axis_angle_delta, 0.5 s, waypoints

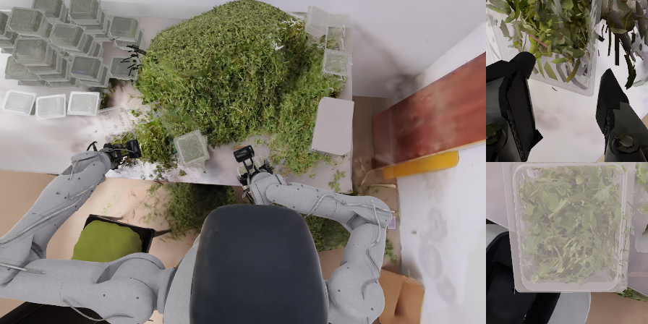R 342 -11 118, 37 20 -91, 47 -88 0, 119. L 379 530 109, 40 12 -91, -87 -26 -42, 34. Camera 181 9 1135, 19 2 -98, 7 -100 -1

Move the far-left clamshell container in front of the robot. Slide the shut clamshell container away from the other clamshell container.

right position: 0.0 0.4 -0.2; rotation: -0.46 -0.66 -0.60 0.2; gripper: 12.0
left position: -0.2 0.9 -0.7; rotation: 0.36 -0.52 0.77 0.1; gripper: 3.4
